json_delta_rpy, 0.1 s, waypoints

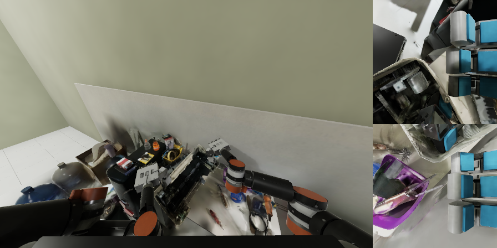R 644 -212 156, -19 -33 -92, -91 42 4, 0, tips -100 -74 130, -83 -86 116, -50 -88 92, -26 -103 86. L 461 139 174, -12 -18 -98, 62 76 -21, 0, tips -97 74 130, -80 84 110, -49 88 91, -24 103 80. Base. Camera 119 1 755, 87 0 -50, 0 -100 0

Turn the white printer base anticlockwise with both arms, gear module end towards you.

{"right": {"position": {"x": 0.0, "y": -10.0, "z": -50.0}, "rotation": {"roll": -0.7, "pitch": 0.4, "yaw": -0.1}, "thumb": {"thumb_x": 0.5, "thumb_y": 0.8, "thumb_z": 0.6}, "index": {"index_x": -0.5, "index_y": -0.9, "index_z": 0.9}, "middle": {"middle_x": 0.1, "middle_y": 0.3, "middle_z": -0.5}, "ring": {"ring_x": 0.1, "ring_y": 0.2, "ring_z": -0.4}}, "left": {"position": {"x": 0.0, "y": -10.0, "z": -40.0}, "rotation": {"roll": -0.6, "pitch": 0.0, "yaw": -0.1}, "thumb": {"thumb_x": -0.9, "thumb_y": 0.8, "thumb_z": -0.6}, "index": {"index_x": -0.7, "index_y": 1.2, "index_z": 1.5}, "middle": {"middle_x": 0.1, "middle_y": -0.2, "middle_z": -0.3}, "ring": {"ring_x": 0.1, "ring_y": -0.3, "ring_z": -0.7}}, "base": {"forward": -0.1, "left": 0.1, "turn_left": 0.0}}
